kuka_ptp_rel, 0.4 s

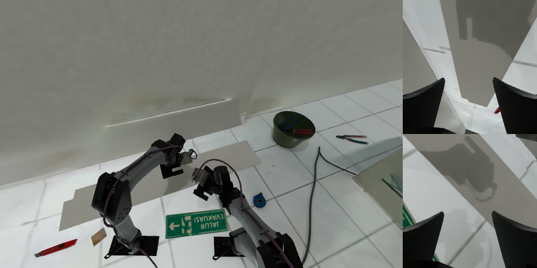R joints 21 62 27 -3 -29 -37, 256 -66 109, 47 70 -54, 88 -41 24, 86. L joints -27 100 82 -61 -13 44, 329 132 136, 26 12 -96, -90 -33 -29, 87. Camera -85 -64 895, 65 0 -76, 1 -100 1

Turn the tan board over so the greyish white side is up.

END
